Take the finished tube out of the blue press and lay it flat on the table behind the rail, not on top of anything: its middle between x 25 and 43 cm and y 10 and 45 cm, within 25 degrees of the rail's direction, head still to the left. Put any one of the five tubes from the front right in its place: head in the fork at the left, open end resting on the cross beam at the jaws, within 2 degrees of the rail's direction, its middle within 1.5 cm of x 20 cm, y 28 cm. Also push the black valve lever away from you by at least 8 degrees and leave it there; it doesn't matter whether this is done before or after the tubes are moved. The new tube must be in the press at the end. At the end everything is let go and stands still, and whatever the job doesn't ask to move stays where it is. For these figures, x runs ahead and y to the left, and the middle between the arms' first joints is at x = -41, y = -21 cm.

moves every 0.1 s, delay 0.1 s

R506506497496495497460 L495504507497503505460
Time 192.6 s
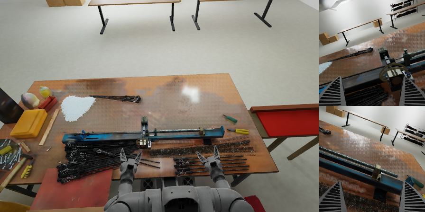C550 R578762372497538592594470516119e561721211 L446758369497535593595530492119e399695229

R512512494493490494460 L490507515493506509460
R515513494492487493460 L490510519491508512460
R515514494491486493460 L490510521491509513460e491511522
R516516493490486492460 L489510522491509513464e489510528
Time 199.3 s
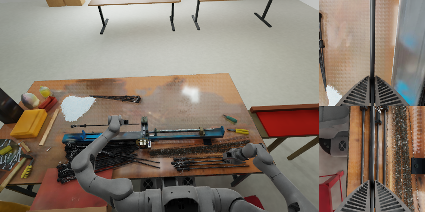C550 R612788363480596522497477597007e641706260 L400780440473585546502549413008e398689324

R492480512504501500493 L498501519
R492480512504501500493 L499501514
R491476514505500500493 L497501513502500500493
R490476515505500500493e503492504 L497500514
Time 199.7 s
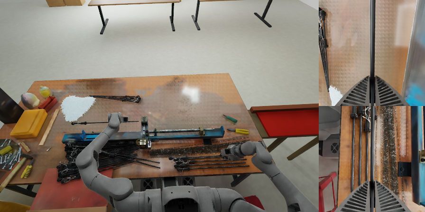C550 R607779368480594528497471596007e641705261 L399781448473584548502550413008e401690329

R492481512504500499493e503491503 L498501510
R495491505 L500500507
R496491504502500500493 L501499503
R496490505 L500499501
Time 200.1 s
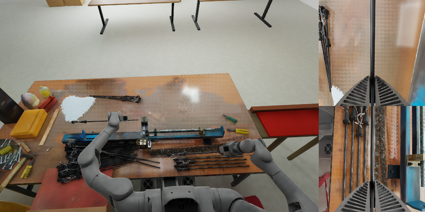C550 R604773372480592533497466594007e641704262 L398782451473583549502551414008e402691331

R497490506503501500493
R498491506
R499492505 Le500494501
R499492505502500500493 Le500493501
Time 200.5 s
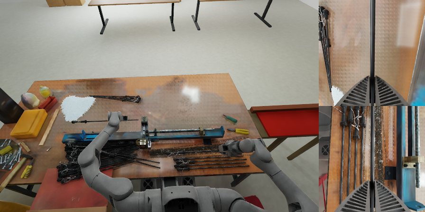C550 R603770374480591535497464593007e642704262 L398782451474583548502551414008e402690331

R498493504 L498495502
R498493504 L498496502
R498493504502500499493
R499494503
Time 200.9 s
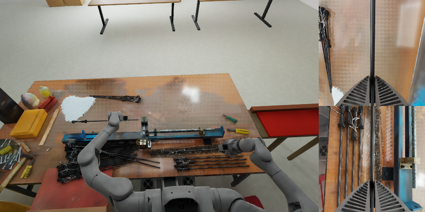C550 R601768375479591536497463593007e642703263 L398782452474583549502551414008e403689331

R501496503
R503497503
R503497502
R503497502
R503497502
R503497502
R503497502
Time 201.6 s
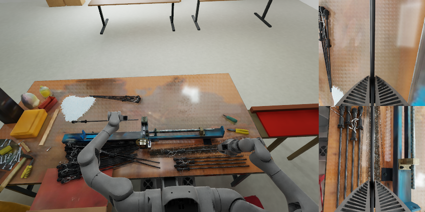C550 R601767375480591537497462592007e642703263 L398782452474583549502551414008e403689331

R502499501
hold
Re501495500
Re501495500
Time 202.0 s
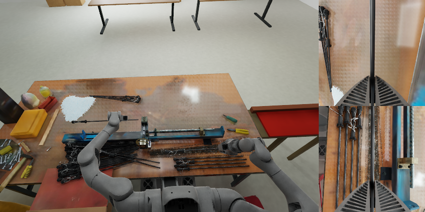C550 R602766376480590538497461592007e642703263 L398782451474583549502551414008e403689331

R499503498
R499501499
hold
hold
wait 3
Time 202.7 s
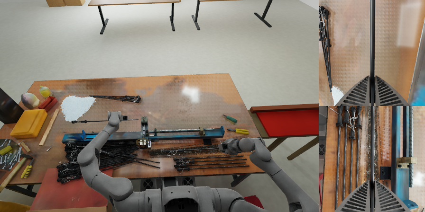C550 R602766376481591538497461592007e642702263 L398782451474583549502551414008e403689331

hold
R490500507 L500512509501500499493
R481500515 L499524518502501499493
R481501515 L502527516
R481501515501500500493 L504530513501502499493
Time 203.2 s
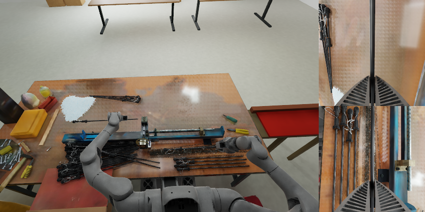C550 R598766379480591538497461592007e643701268 L396786456474582551503553415008e405691334

R480500516 L503534513
R479500516 L503537512500501498493
R477500517 L504538509
R477500519501500500493 L504540506
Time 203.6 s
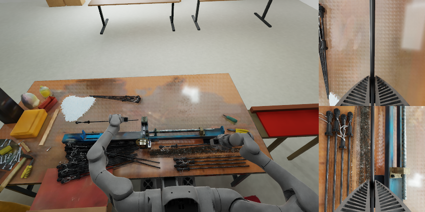C550 R589766385480590538498460592007e643699277 L396798462476582552503555416008e411697338

R481500516 L505535503
R483501514 L506526500
R486501512 L505514499
R481487526504500499493 L503513499
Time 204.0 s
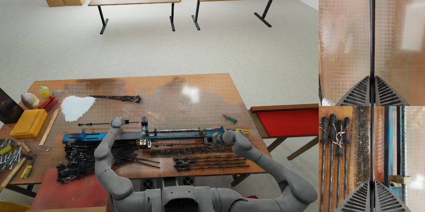C550 R582770388480591536498463593007e642698286 L396809463476582552503554416008e418701342

R484481527506500499493 L503510499
R476479535506500500493e498508542 L504511499
R470478541506500500493e492522553 L503511499
R474477537506500500493e491521547 L503509499
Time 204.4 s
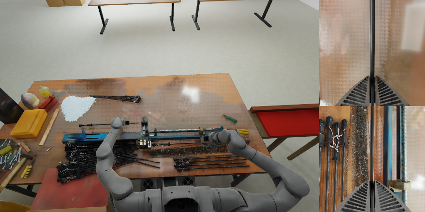C550 R578772391480591536498463593007e641703294 L396812463476582552503555416008e420703343

R465475543507499500493e484530556 L503507499
R456473547507499500493e477530564 L503507499
R460473541507498500493e481519554 L503506499
R457472542507498500493e478513555 L503504499500501500514
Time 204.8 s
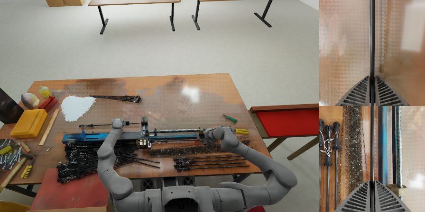C550 R571772398482591537499462593007e637711305 L396814463476582552503554416008e421703344

R460474541507498501493e477508550 L503503499500501500511
R475479528505499501493 L502502498500500500510
R479489521 L500502499
R474496522
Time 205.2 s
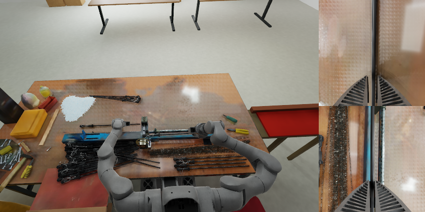C550 R559766408480589542498457590007e631715319 L397815463476582553502555416017e421704344

R478495518e489493524
R476493518502500501493e490489523 L502490496
R475491524504501500493 L502478493
R477492520503500500493 L497478494
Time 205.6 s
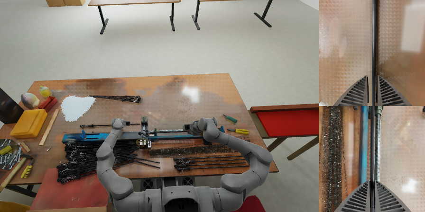C550 R551767414480589541498458591007e625714328 L398814463476582553502555416017e420703343

R476495515 L496473495500500500519
R474498514e484491522 L498467494499501500519
R470498515502500500493e482488524 L497460494499500500511
R470493518503500500493 L497459495499500500500e483487489
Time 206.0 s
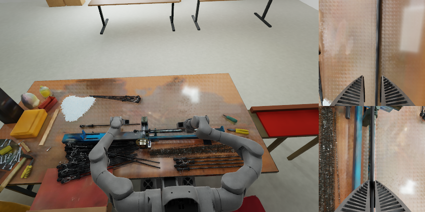C550 R539767420480588543498456590007e616713338 L399802459478583551503553415034e411698338

R468495515 L499458496498501500500e486488490
R467498513502500500493 L500464493497501500500
R479498509 L500477497
R477499506e485491514 L499474499499501500500
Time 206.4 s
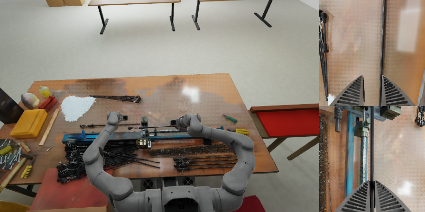C550 R528766425480587545499454589007e607711346 L399788457479585549503551414035e406693334

R472500508e479489517 L501467496498501499500
R465496511 L502459497498502499500
R477497507 L501473499
R475500503502500500493 L502474497499501499500
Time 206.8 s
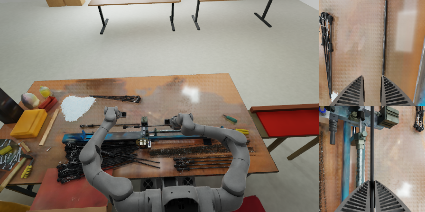C550 R519767428480587545499454589007e599709350 L399778455480586547503548412035e404688333

R469502503 L504470493497501498500
R462502503 L505462493497501498500
R475500503 L503474496
R474500502 L505478490e493482493
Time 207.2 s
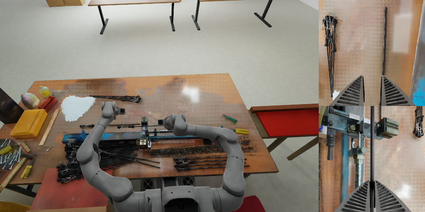C550 R506767428480586546499453588007e588711354 L400766453483588544503545411035e403682332

R469502501 L507478481498501499500e490479488
R460505497501500500493 L504466481
R470506494e470515496 L502476486499500499500
R470508493 L504489480
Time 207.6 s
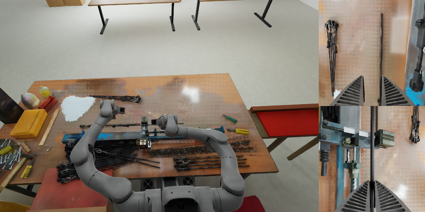C550 R496766430481585549500450587007e577715353 L403758447484589543502544410035e400677328

R466504499 L507492472
R460502499 L507493465e485488476
R472500500 L503497475e491487483
R472501500 L502492480
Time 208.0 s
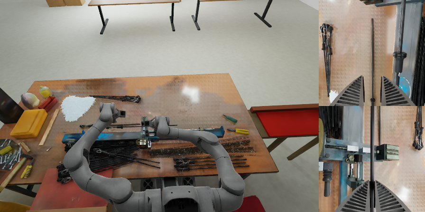C550 R483769428480586548500452587007e563717352 L406756436485590541502542409035e395674321

R470501501502500499493 L505495476
R467501499 L506502473
R472501499 L504503476
R483500500e488493500 L502503485
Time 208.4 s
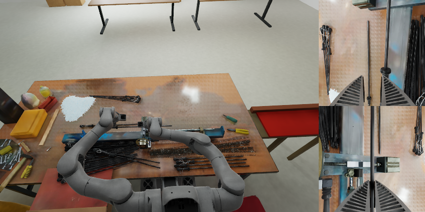C550 R472770428481585549500451587007e553717350 L409754427485589542502543410035e392672314

R486500500e492493501 L501502488
R488497503 L502502489
R487498501 L502502490e498493494
R488499500 L502501491e499492496
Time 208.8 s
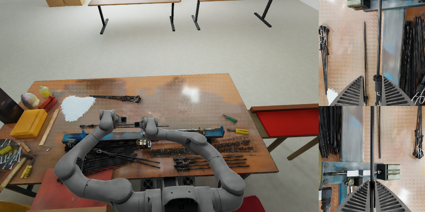C550 R467770428481585549500451587007e547715349 L410756422485590541502542409035e391672311

R491499500502499500493 L501491498
R492499500 L501494498
R493500500 L501500496
R493499501e495494501 L501501495
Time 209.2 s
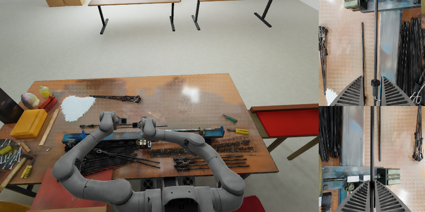C550 R463771427481585549500450586007e545715348 L411755420485590542502543410035e391670309

R493498501e495494501 L501501495
R495497502 L501501496
R497498501 L500501497
R499498502
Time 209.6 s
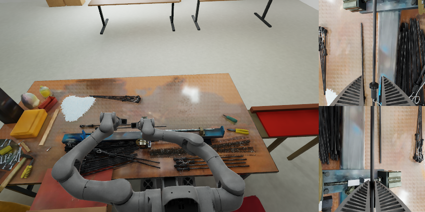C550 R461771427480585549500450587007e543713348 L411755419485589542502543410035e390670308

R500498502
R500498502
R500498502
R500498502
R500498502
R500498502
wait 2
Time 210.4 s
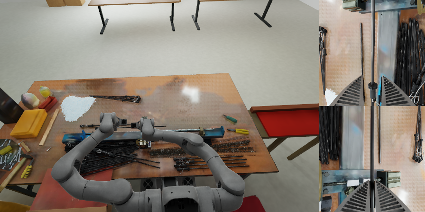C550 R461770428481585550500449586007e543713347 L411756419485590542502543410035e390670308

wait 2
L498512506499501499500
L496525511
L496532513
L498533513499502499500
L499527511
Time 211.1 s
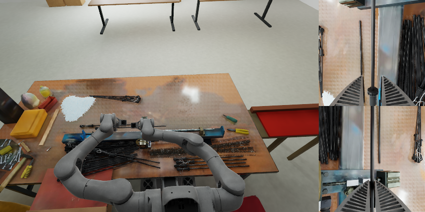C550 R461770428481585550500449586007e543713348 L409765423486590542502542409035e391672311

L499520508
L501513505
L501509503
L501505502
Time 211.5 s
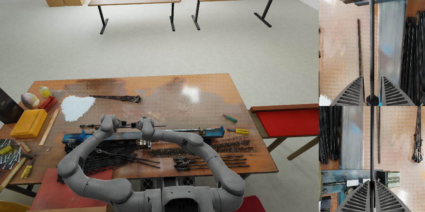C550 R461770428481585550500449586007e543713348 L408772426487590541502542409035e392674314

L501502501
L502501501500500500465
L502501501500500500465
L501501501500500500484
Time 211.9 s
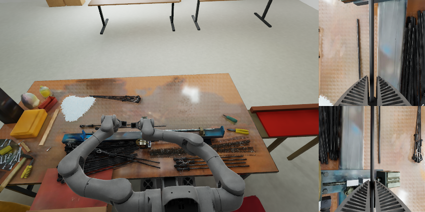C550 R461770428481585550500449586007e543713348 L408772426487590541502542409016e392675315

L501500501500500500493
L501500500500500500493
L501500500500501500493
R500500500500500500523
R500500500500500500523
R500500500500500500519
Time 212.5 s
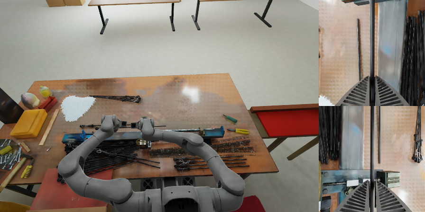C550 R461770428481585550500449586018e543713348 L408773426486590541502542409008e392675315

hold
hold
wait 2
R506493496498498503500 L485501500
R511486491496496505500 L470503501
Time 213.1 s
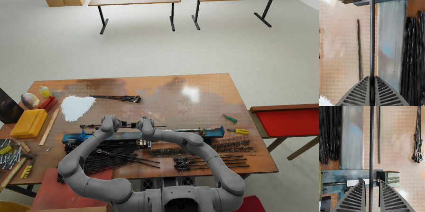C550 R461770427480584550499449586028e544713348 L407773426487590541501542409008e392675314

R512488493496497504500 L472502500499499500493
R517494491496497505500 L472502500
R522498485495497506500 L468503500
R529503482494497507500e549508505 L461502501499498500493
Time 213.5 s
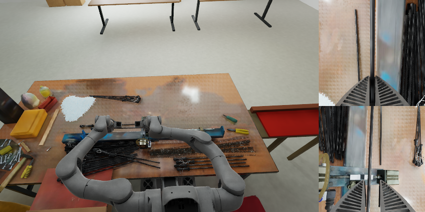C550 R466765424472585545498453588028e555714352 L396774426487590540501541409008e391674312

R520504487495498505500e534503503 L474502500
R522504492497499504500 L475502500
R524507485496498505500 L469502500499500500493
R529512481494498506500 L462502500
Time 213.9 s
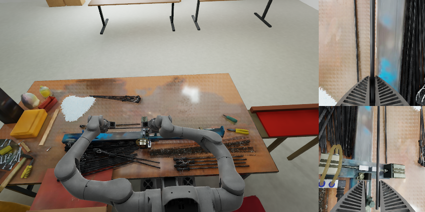C550 R475766419464585539497457590028e570717353 L385775426486591539502540408008e390674310

R520511486495499504500 L476502500
R519515486496499502500 L475502500499499500493
R521517483496499503500e529511488 L469503501
R525520481495499504500 L463503501
